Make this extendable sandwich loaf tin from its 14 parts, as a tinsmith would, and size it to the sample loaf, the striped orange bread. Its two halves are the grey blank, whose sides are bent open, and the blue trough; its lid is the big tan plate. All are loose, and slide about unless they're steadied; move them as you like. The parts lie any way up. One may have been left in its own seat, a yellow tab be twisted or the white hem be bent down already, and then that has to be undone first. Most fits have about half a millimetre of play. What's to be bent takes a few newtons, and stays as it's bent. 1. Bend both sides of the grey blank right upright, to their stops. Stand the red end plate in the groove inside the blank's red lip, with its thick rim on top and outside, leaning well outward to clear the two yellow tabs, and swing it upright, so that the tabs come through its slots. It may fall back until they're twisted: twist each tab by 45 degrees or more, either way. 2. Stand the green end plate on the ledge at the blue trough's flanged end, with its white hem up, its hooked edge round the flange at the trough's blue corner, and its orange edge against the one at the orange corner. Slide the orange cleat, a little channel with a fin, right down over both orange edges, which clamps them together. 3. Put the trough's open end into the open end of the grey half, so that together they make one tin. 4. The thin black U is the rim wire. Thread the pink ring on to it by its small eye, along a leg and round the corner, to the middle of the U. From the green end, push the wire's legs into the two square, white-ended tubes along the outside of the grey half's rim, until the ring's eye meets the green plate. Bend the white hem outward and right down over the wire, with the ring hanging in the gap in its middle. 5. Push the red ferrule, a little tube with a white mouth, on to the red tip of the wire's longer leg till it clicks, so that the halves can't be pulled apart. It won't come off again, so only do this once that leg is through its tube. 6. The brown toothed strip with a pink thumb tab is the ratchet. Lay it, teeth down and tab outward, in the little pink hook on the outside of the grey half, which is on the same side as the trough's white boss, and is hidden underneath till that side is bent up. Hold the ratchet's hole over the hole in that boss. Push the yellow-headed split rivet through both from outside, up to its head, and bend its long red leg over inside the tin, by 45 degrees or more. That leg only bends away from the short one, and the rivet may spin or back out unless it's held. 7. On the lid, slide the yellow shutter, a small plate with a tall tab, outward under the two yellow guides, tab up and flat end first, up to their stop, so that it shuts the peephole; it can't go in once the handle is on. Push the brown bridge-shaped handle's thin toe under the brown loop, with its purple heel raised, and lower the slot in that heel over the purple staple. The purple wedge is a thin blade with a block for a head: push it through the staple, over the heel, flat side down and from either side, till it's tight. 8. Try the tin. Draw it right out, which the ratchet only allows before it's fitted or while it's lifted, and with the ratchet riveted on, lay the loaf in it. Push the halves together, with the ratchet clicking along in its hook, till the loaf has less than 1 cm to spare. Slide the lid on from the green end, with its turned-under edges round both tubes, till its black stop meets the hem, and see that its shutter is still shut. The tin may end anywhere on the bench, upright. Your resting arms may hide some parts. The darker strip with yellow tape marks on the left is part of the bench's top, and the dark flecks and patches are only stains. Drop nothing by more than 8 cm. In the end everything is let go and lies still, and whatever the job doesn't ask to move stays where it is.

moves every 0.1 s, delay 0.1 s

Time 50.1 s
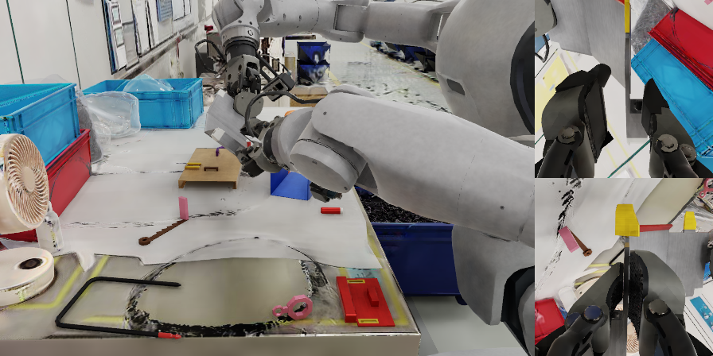C522 R490558467512577437560444443003e548517552 L489560425455531584450569447019e584545329

L498502504
L497502505
L497502504500500500481
L499501502500500500481e497496499
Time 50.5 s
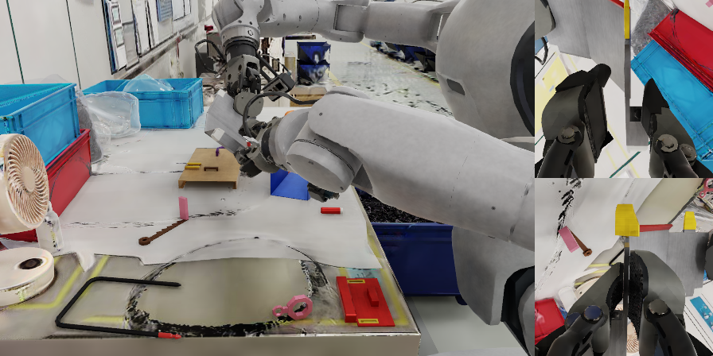C522 R490558467512577437560444443003e548517552 L489560427455531584450569447009e583545329

L499500500499500500491e498495498
hold
hold
hold
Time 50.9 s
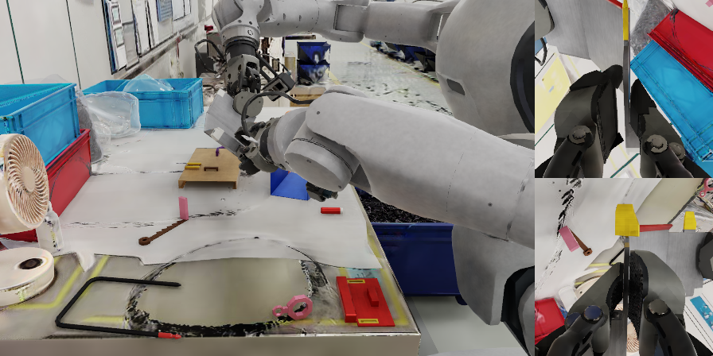C522 R490558467512577437560444443003e548517552 L488560427455532584450568447003e583544329

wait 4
R500501500500500500514
R500500500500500500513
R500500500500500500510
hold
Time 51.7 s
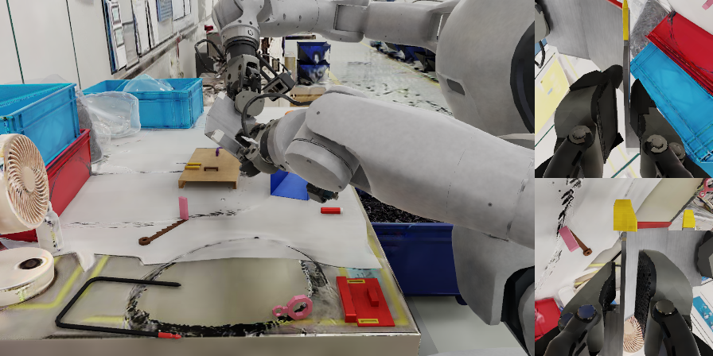C522 R490558467512577437560444443015e548517552 L488561427455533583450568446003e583544329

hold
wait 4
R499497503
R499493506
R497482515
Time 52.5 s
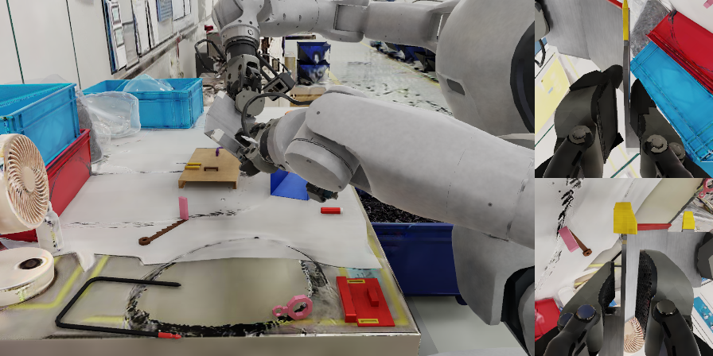C522 R490557468513577437560444443015e548516553 L488561427455532583450568447003e583544329

R495473522
R494480516e506484505
R497492506e504486503 L507508492502496495498e509490492
R499501503 L513515483503492489498e518485488
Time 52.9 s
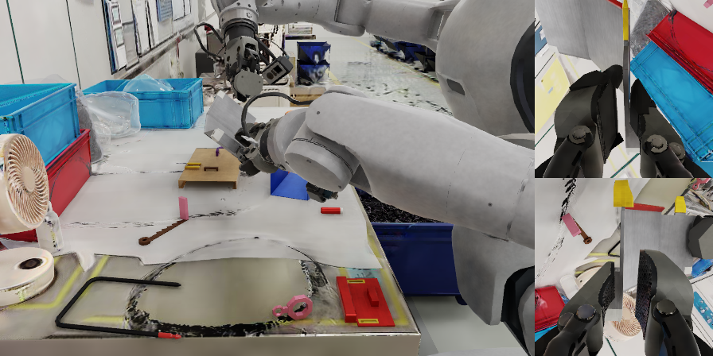C522 R489550473512577437560444443015e549513554 L489561426454531583452571447003e585543328

L518523477502490485498
L519522478503490485498
L519522478503490486498
Re502490500 L519522477503490486498
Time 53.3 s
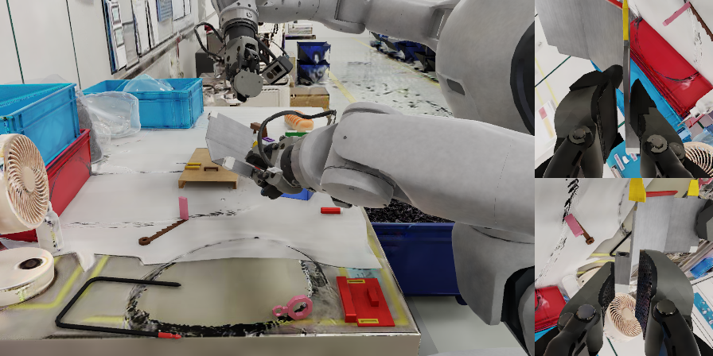C522 R489550473512577437560444443015e550511554 L495569417449538577476580445003e593536323

Re502489500 L520523477503490485498
L520523477503490485498
L520522478503490485498
L519522477502490485498
